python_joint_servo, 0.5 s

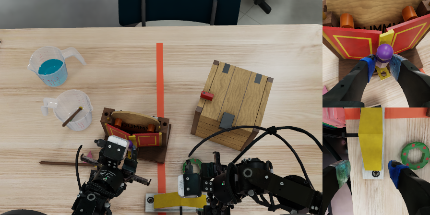R joints 20 54 -70 105 23 30 -36, 145 -85 76, -1 41 -91, 100 0 -1, 49. L joints 21 -10 14 89 -1 -5 5, 266 77 78, 81 -31 -51, -35 -94 0, 19. Camera 1 2 865, 43 0 -90, 0 -100 0
right.servo_j([0.345, 0.938, -1.221, 1.841, 0.405, 0.515, -0.624])
right.gripper.move(0.049)
left.servo_j([0.362, -0.175, 0.250, 1.553, -0.021, -0.090, 0.093])
left.gripper.move(0.019)

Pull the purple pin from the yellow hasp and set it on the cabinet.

right.gripper.move(0.050)
left.servo_j([0.366, -0.175, 0.249, 1.558, -0.022, -0.083, 0.081])
left.gripper.move(0.000)
